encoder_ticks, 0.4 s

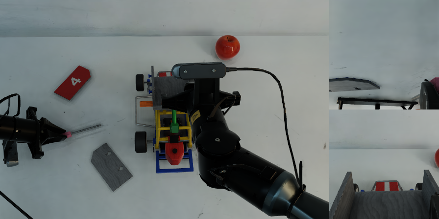R joints 45 102 -78 -77 40 92, 442 -43 243, 91 4 -40, 4 -100 0, 5. L joints 22 124 -81 -50 63 -63, 426 301 33, 24 -64 -73, 93 36 -1, 11. Camera 97 23 684, 53 0 -85, -1 -100 0
2561,3204,1164,1168,2503,3097,5,2299,3454,1129,1479,2766,1331,11

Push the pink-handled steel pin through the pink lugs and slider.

2561,3204,1164,1168,2503,3097,0,2300,3436,1116,1493,2788,1310,0
